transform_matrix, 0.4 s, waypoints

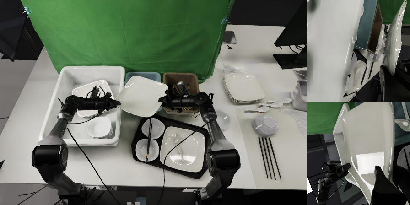R 406 -89 251, 33 74 -59, -27 -53 -81, 28. L 403 141 225, 38 -78 -50, 24 -44 87, 4. Camera -115 -37 1039, 55 -1 -84, 3 -100 3
right matrix: 0.906 -0.268 0.329 0.406 -0.423 -0.527 0.737 -0.089 -0.024 -0.806 -0.591 0.251; gripper: 0.028
left matrix: 0.892 0.239 0.385 0.403 0.452 -0.439 -0.776 0.141 -0.016 0.866 -0.500 0.225; gripper: 0.004

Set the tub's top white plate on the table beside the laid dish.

right matrix: 0.904 -0.272 0.331 0.410 -0.428 -0.536 0.728 -0.082 -0.021 -0.799 -0.600 0.241
left matrix: 0.892 0.239 0.384 0.403 0.452 -0.439 -0.776 0.141 -0.017 0.866 -0.500 0.224; gripper: 0.000
